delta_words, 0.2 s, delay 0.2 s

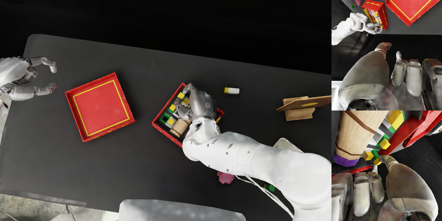R 51 951 233, -45 80 38, -66 -2 -75, 15, tips -46 -83 193, -43 -106 194, -26 -77 96, -8 -80 90, 10 -87 79. L -307 759 236, 64 76 7, -11 0 99, 30, tips -48 76 194, -46 114 194, -25 79 99, -6 81 93, 14 87 84. Camera 1030, 0 98 19, 100 0 0

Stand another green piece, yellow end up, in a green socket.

R down 7 tipaway 0 close 15t500500500i500500500r500500500 L right 0 open 2t500500500i500500500
